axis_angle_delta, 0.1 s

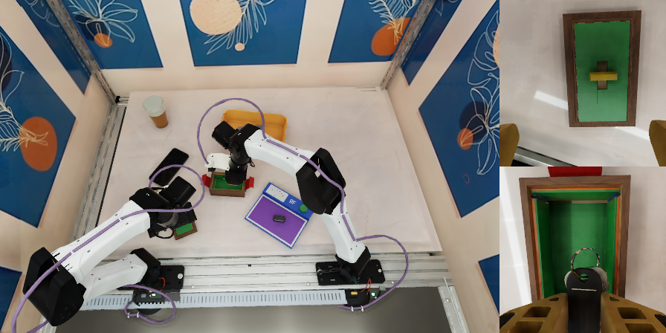R 309 49 72, 2 22 -98, 99 -13 -1, 21. L 151 236 81, 22 10 -97, 37 -93 -1, 91. Camera -172 -12 961, 51 0 -86, -2 -100 -2

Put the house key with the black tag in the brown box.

right position: -0.2 0.9 -0.2; rotation: 0.75 -0.05 0.66 2.7; gripper: 1.7
left position: 0.0 0.0 0.0; rotation: -0.77 0.09 -0.64 0.1; gripper: 9.1
